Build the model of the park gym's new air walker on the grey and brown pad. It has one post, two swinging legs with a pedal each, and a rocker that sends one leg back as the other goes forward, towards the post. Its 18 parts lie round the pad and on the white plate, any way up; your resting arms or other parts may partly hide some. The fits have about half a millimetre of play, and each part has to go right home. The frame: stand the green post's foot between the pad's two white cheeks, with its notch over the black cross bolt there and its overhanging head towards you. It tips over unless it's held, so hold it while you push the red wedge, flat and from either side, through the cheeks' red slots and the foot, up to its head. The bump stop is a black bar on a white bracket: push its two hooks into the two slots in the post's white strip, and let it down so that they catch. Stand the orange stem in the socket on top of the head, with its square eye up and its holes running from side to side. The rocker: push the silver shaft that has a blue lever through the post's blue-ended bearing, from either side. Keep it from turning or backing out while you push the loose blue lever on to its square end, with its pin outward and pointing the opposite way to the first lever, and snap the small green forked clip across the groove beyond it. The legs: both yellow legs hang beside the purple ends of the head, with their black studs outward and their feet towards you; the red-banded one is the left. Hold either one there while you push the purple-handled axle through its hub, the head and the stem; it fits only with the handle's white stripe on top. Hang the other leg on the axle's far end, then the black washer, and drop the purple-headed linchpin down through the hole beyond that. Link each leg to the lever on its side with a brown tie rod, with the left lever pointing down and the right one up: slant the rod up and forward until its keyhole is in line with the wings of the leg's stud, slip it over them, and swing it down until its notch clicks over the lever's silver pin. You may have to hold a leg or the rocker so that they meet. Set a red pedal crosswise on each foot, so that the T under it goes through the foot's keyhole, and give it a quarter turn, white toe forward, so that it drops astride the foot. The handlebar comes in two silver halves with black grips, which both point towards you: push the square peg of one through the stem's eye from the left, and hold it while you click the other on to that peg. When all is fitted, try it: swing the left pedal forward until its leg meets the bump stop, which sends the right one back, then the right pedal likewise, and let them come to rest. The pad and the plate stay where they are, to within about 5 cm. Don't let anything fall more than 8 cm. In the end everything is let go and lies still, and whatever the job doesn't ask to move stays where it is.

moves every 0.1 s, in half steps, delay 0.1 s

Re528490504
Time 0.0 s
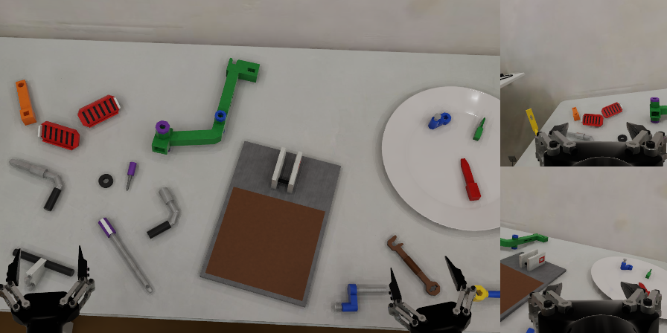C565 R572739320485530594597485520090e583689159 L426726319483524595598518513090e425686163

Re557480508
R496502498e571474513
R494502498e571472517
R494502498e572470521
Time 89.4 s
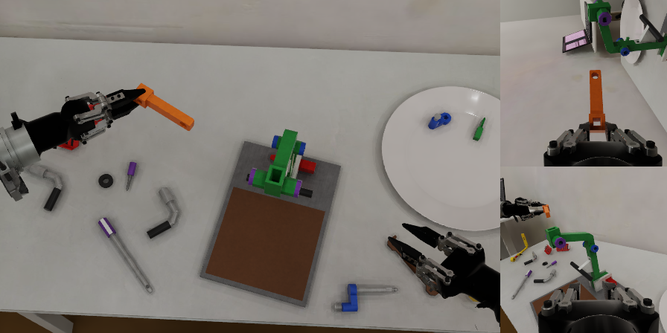C565 R559718325430535563571518569035e643630213 L462702374587509548488599504024e391618290

L514492493508508503490
L512492495508506503490
L512492493508506503490
L510494495506506504490
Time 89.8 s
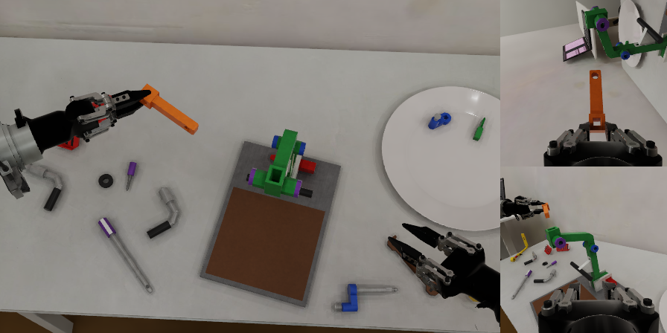C565 R559718325430535563571518569035e643630213 L465700373590508544485598511024e392617290

L506496498
hold
hold
hold
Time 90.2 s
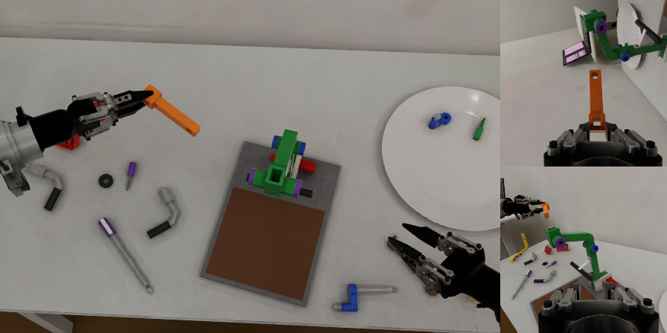C565 R559718325430535563571518569035e643630213 L465700373590509542484598513024e393617291

L517490489512510503490
L533482480525520510490
L539478479529522512490
L537476480529522512490
L537478478529524512490
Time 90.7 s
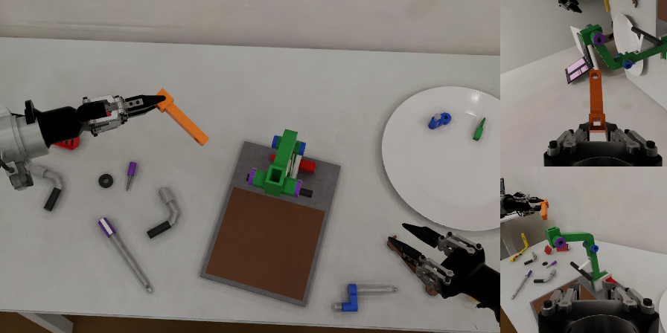C565 R559718325430535563571518569035e643630213 L472696368595509531481593532024e395615292

L537476478529524512490e502492500
L537478480529522512490e498494496
L535474484531520510490
L537476482531522510490
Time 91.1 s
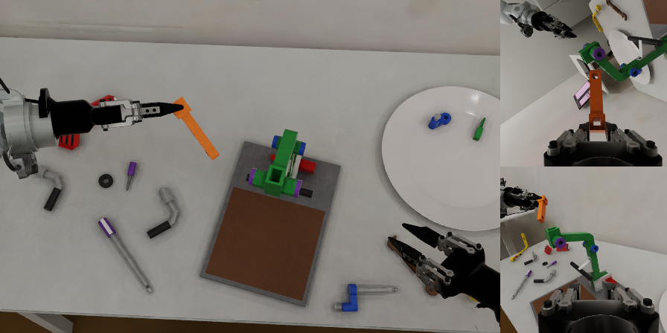C565 R559718325430535563571518569035e643630213 L479692363598513517480582554024e396613293

L539476479529524510490
L539478479529522510490
L539478479531522510490e510482501
L539480477529522510490e508482501
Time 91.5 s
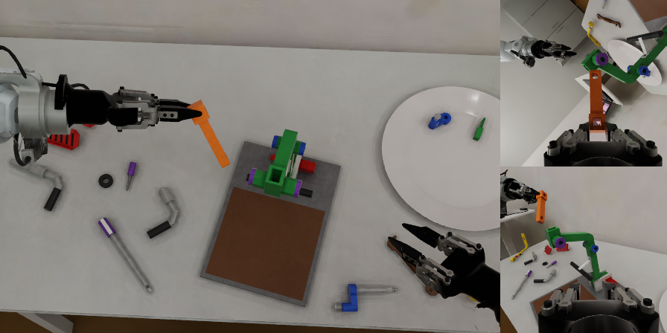C565 R559718325430535563571518569035e643630213 L487688358598518504485566573024e400609295

L539478479529522510490
L541478477531524510490
L541478477531524510490
L539480477531522510490
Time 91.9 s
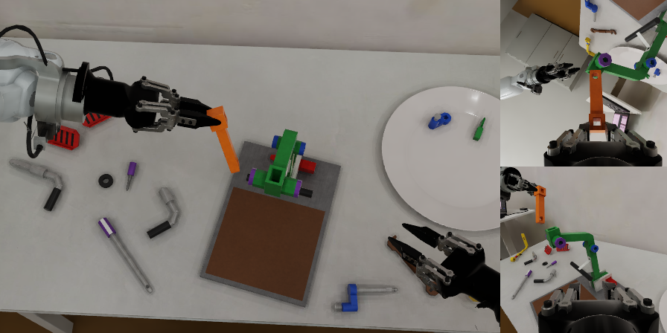C565 R559718325430535563571518569035e643630213 L494685354596527492494548588024e404604296

L539480477529522510490
L539482477529522510490
L539484477531524510490e518476499
L541488477529524508490e516480499
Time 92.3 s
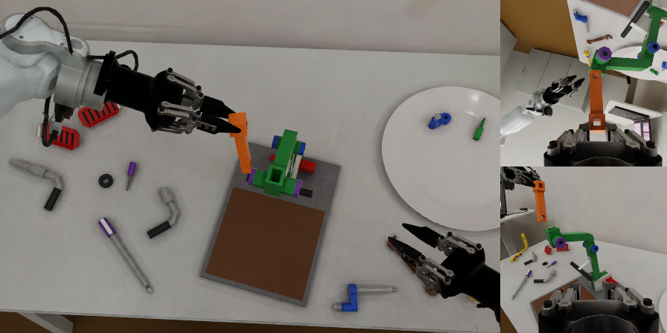C565 R559718325430535563571518569035e643630213 L501682349591537483506527596024e410597296

L539490481524520506490
L529494484518514505490
L523498486514510503490
L521502489512510503490e500500500
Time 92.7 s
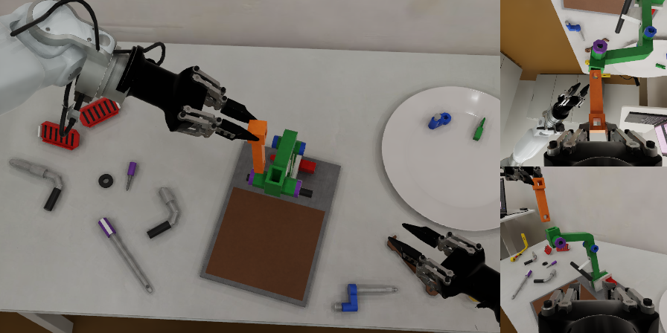C565 R559718325430535563571518569035e643630213 L508680346587544479518512598024e413594296

L521502489510510503490e494506500
L518500493510506501490
L514502493508504501490
L513502491506506502490
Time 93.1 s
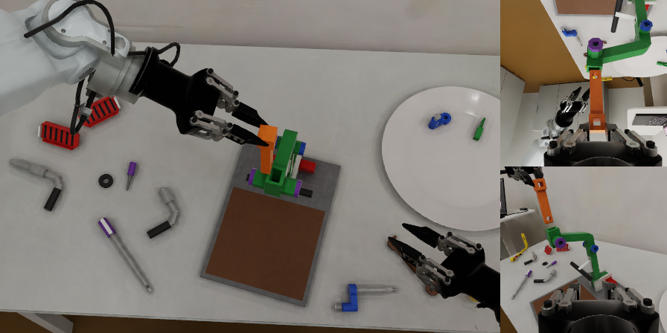C565 R559718325430535563571518569035e643630213 L511681344585548477524504597024e413594296

L513502491508508501490e492510501
L514502493508506501490e488512501
L510498497
L506500496
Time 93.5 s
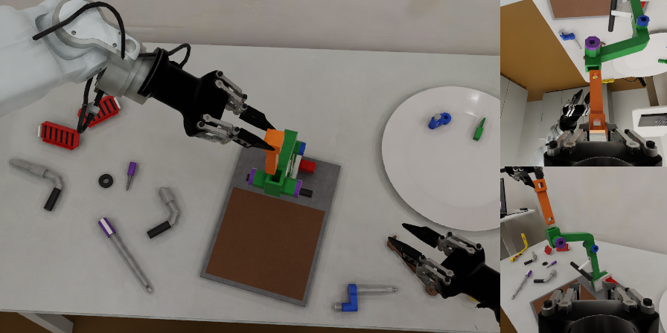C565 R559718325430535563571518569035e643630213 L513681343583550476528499596024e413594297

hold
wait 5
L502506498
L506510496
L506508494
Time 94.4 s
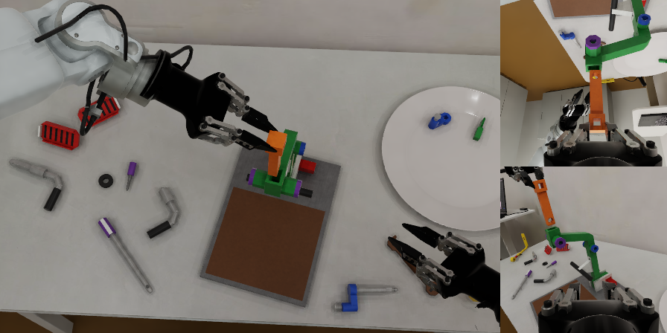C565 R559718325430535563571518569035e643630213 L514682342583550477527499596024e413595297

L504504496e488510499
Le488508497
hold
hold
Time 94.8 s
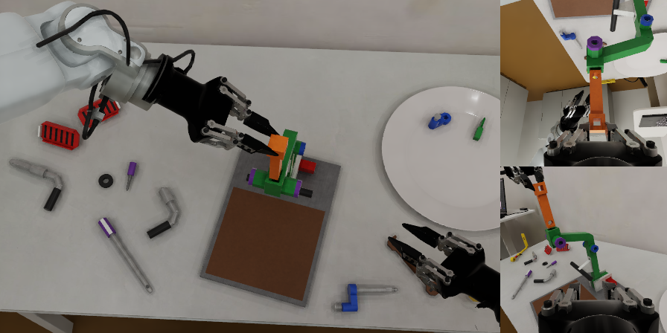C565 R559718325430535563571518569035e643630213 L514683342583550476528500596024e412596297

hold
L500504500
L502510500500498502490
L500512500
L500512496e486518501
L500514498e482524501
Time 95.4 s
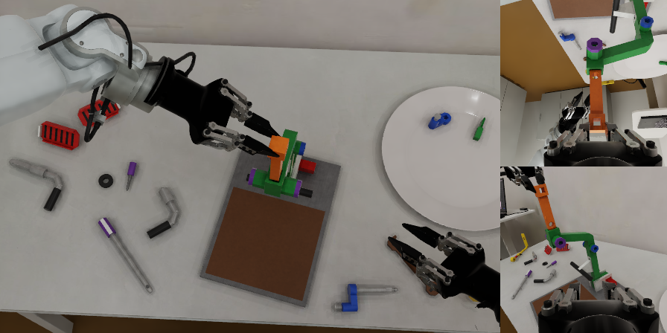C565 R559718325430535563571518569035e643630213 L514684342583551477527500596024e412597297

L500510500
L500506500
hold
hold
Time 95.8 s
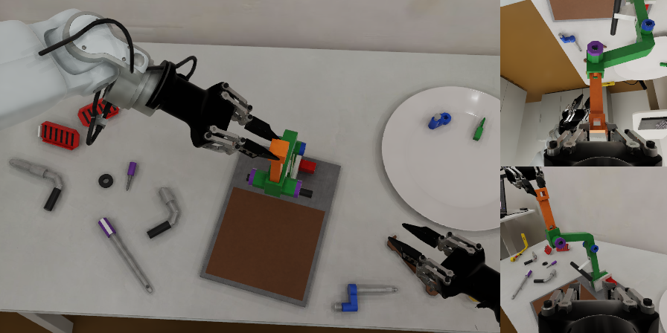C565 R559718325430535563571518569035e643630213 L515686341583551477527500596024e410600297

hold
L498510500
L498518500
L500522500
L500524500e490526505
L500524500e488528505
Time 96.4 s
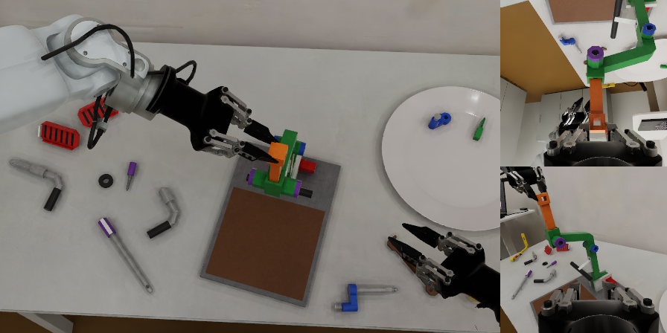C565 R559718325430535563571518569035e643630213 L514689341583551477527500596024e410601298

L500518500
L500514500
L500512500
L500514500e490520501
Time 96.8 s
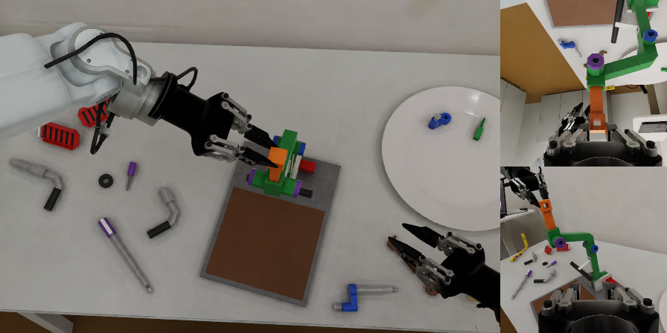C565 R559718325430535563571518569035e643630213 L514692341583551477527500596024e408605299

L502514500e488524501
L500512500
L500506500
L498506500
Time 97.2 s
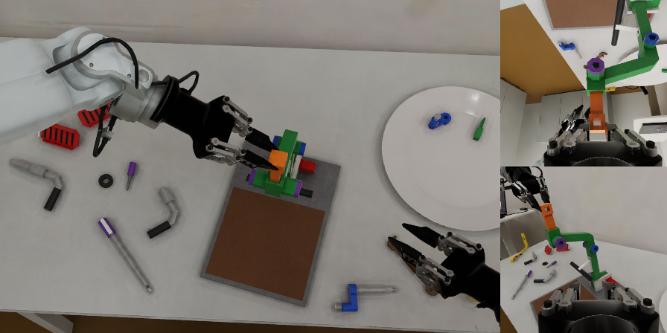C565 R559718325430535563571518569035e643630213 L515694341583551477527500596024e407608299

L498506500
L498506500
L498506500
L498506500
L498506500
L498506500
L498506500
L498504500
L498504500
L498506500
L498506500
R511508515496502496500 L500502500
R522518533493502492500 L500500500
R531520552495504490500 L500500500500500500523
R534526560493504490500 L500500500500500500523
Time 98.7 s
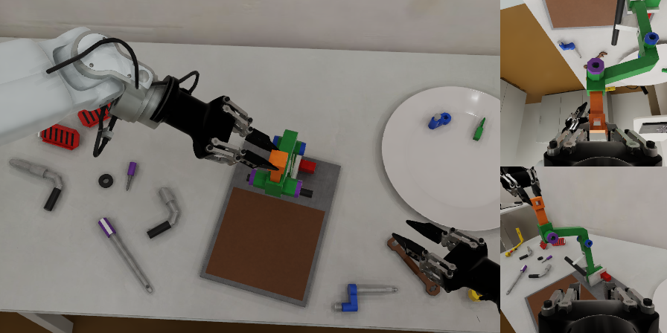C565 R562721328433540562572517567035e643632215 L515694341583551477527500596025e407609299

R530522556493504492500 L500500500500500500520
R528520556493504492500 L500498500500500500506e490510497
R530524558493504490500 Le488512497
R532524562493504488500 L502496500
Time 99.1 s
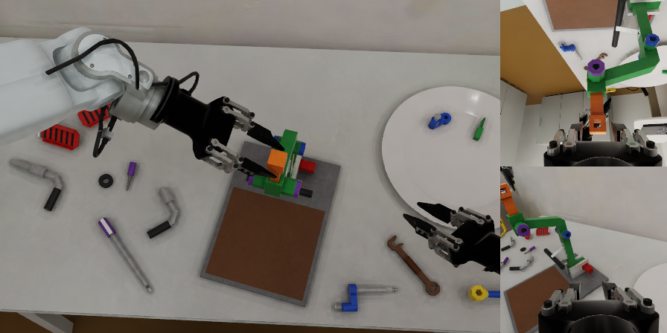C565 R569728338438549561575517564035e643637220 L514695341583551477527500596045e407609299

R532524562493504488500
R532524564491506491500
R532524562491506491500
R530522562493504490500
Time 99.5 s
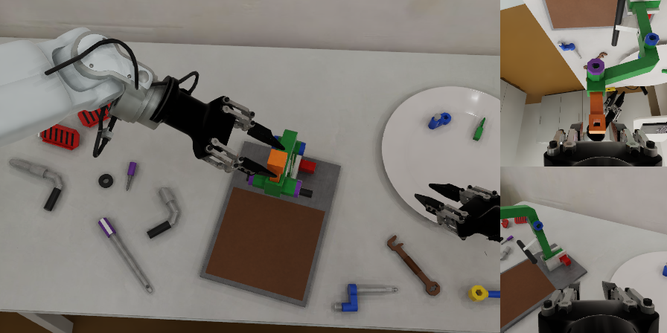C565 R576734350444558560579515559035e642643227 L515695341583551477527500596046e406610299

R532522564491504489500
R532524564491506489500
R530520566493506490500 L488494503e486508493
R530524564491506489500 L478486505e479506489
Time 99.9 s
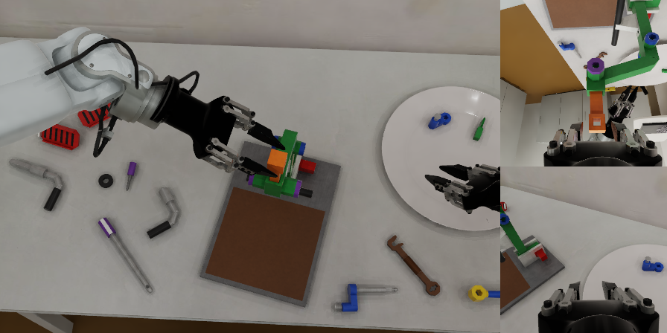C565 R584740361452566557582512555035e639649236 L514694341583551477527500596046e405610298

R530524564489506489500 L473482512
R528522564491506489500 L471482512498496498500
R530524564491506489500 L469482512496494498500
R530526562489506489500 L469482510494494498500
